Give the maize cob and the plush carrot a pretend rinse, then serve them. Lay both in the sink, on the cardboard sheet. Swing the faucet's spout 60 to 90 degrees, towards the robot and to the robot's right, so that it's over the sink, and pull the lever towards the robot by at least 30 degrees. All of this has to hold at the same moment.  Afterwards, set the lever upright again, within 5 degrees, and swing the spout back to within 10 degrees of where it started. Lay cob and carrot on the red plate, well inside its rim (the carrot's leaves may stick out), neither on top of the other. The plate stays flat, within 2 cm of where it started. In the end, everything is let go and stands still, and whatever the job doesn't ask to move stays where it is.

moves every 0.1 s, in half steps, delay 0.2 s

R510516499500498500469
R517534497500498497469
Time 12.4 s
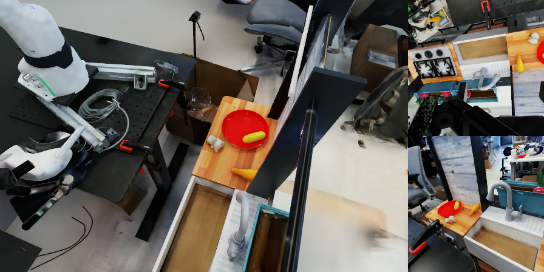C558 R460546350507596474553518583087e347493417

R531558494501496496472
R542578491501496496481
R547584493501494496491
R549588493501494493500
R551588494501496493500
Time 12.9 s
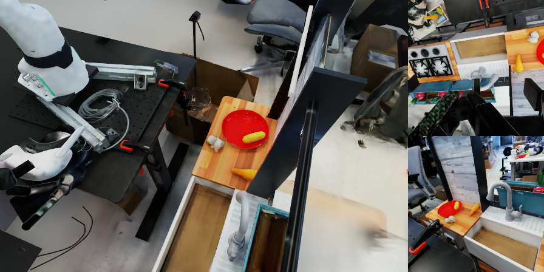C558 R465555349508596475551518584056e350491415

R551588494501496493500
R540566497503498494500
R541566495503498494500
R545568494501498493500
R549578493501498493500
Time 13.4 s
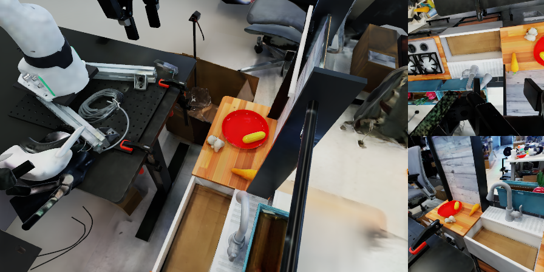C558 R473572347512596476548515586056e358486411

R538564495
R540568494500498494500
R544570490500498494500
R548578488499496493500
R537564488
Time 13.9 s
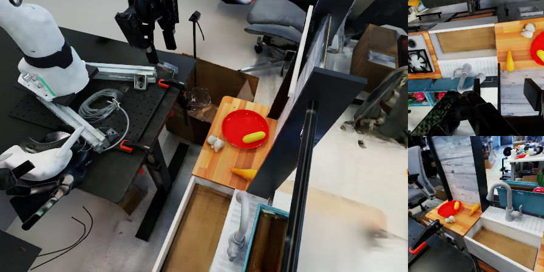C558 R480584347516596478546512588056e367482406

R538568487
R542572486499498496500
R548580483497498494500
R538566484
R538570484499498496500
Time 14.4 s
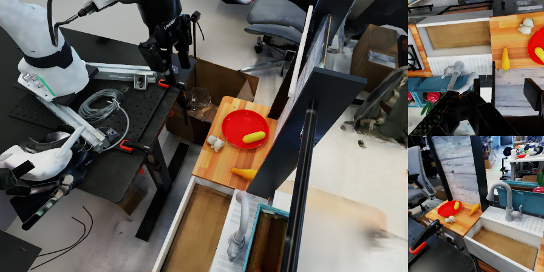C558 R486596346519596479544511589056e378479400

R544572484
R551578483500496494500
R544562484
R548566483500498494500
R552570481
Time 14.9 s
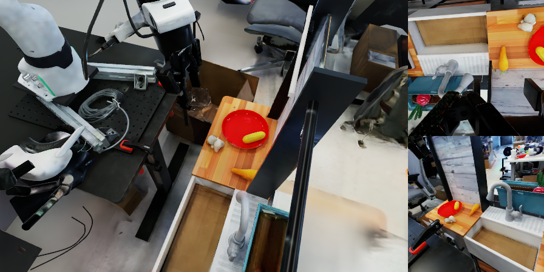C558 R491610345521596480542510590056e393479393

R558578481500498494500
R551564486
R554570485503498494500
R558574484501498493500
R561582481501496493500
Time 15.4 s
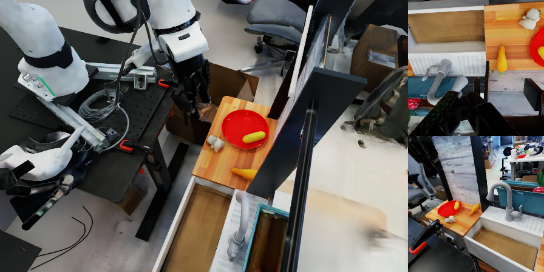C558 R498622344523595480540509591056e408482383

R549568481501498493500
R552572484503498494500
R556574485501498493500
R562582485501496493500
R552566487500496494500
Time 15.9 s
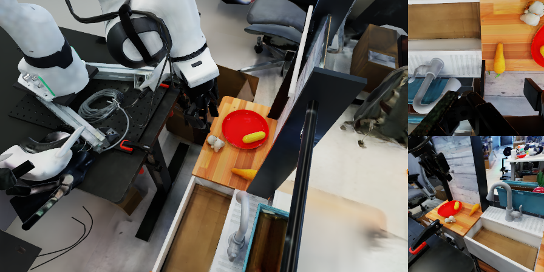C558 R505636342527595482538507592056e423490374

R554572485500496494500
R556576485500496494500
R561582484499496493500
R552568487500496494500
R552574487500494494500
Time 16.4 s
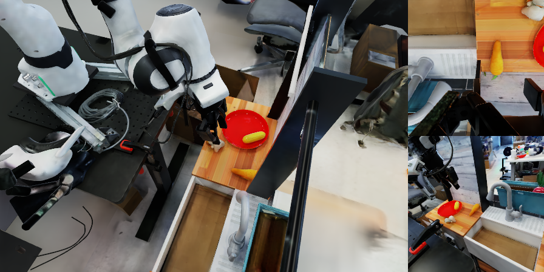C558 R512649341530594483536505593056e439501373

R555576487500494494500
R558582481500494492500
R549566484499496493500
R552572484499496493500
R556576485499496493500
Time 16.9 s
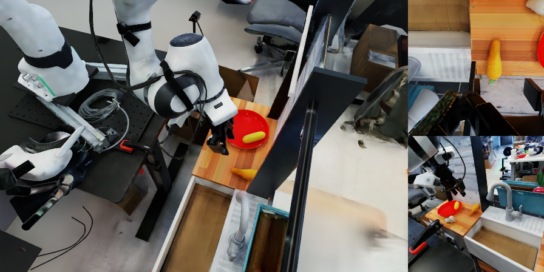C558 R518662340532594485533504594056e452515376

R562580483500496492500
R552564484500496492500e537576486
R549562484499494493500
R545556488501494493500
R544550490501494493500
